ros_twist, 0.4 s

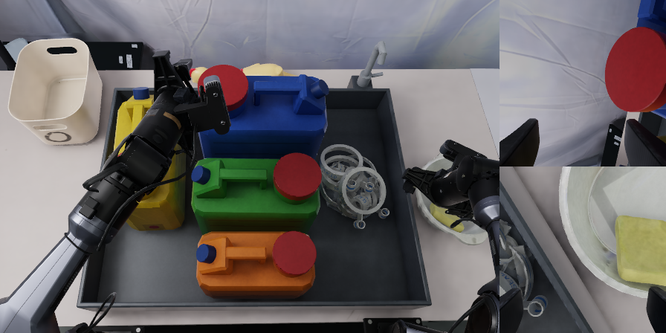R 285 -382 144, 19 -9 -98, -52 -85 -3, 90. L 404 107 392, 88 -20 -43, -46 -16 -87, 61. Camera 2 23 920, 42 -2 -91, -2 -100 1

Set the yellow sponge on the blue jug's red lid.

right_twist: {linear: {x: -0.019, y: -0.100, z: -0.024}, angular: {x: 0.05, y: 0.17, z: -0.12}}
right_gripper: {position: 0.090}
left_twist: {linear: {x: -0.002, y: 0.127, z: 0.040}, angular: {x: -0.03, y: -0.12, z: 0.21}}
left_gripper: {position: 0.062}
